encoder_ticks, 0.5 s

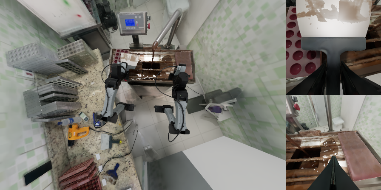R joints 3 58 68 -35 6 3, 331 -227 345, 90 -4 -44, -5 -100 0, 0. L joints -7 71 76 -56 5 -2, 320 174 275, 62 -17 -76, -15 -98 10, 34. Camera 42 -7 957, 12 4 -99, 6 -100 -3
2087,2713,2819,1645,2112,2077,0,1965,2850,2916,1413,2110,2022,34

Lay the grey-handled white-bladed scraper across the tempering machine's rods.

2087,2713,2819,1645,2112,2077,0,1816,3029,3075,1359,1946,1854,0
